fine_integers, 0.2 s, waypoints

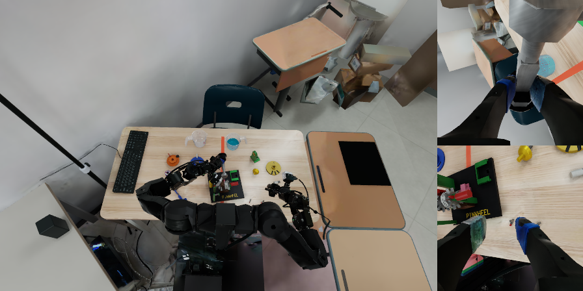R 215 -236 210, 57 33 -75, -1 -91 -41, 28. L 326 7 231, 50 -72 -49, -23 44 -87, 14. Camera -172 31 1268, 50 0 -87, 3 -100 2
21517,-23560,20980,-26099,1861,-8160,2845,32641,678,23129,-6600,23647,-13591,1400

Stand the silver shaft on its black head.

21505,-23551,20970,-26102,1859,-8147,2902,32745,585,23314,-6588,23536,-13679,0
